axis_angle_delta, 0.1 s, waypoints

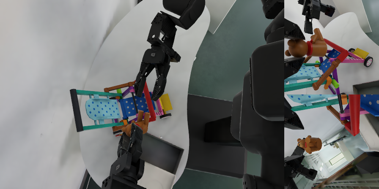R 340 21 365, 6 98 -17, -83 14 54, 58. L 367 140 379, 13 -74 -66, 49 63 -60, 40. Camera 329 160 963, 5 -23 -97, -98 -21 0

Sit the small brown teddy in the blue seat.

right position: -0.3 -3.6 -1.9; rotation: 0.42 0.73 -0.54 18.0; gripper: 5.8
left position: 1.8 -2.0 -1.0; rotation: 0.20 -0.61 -0.77 17.9; gripper: 0.0
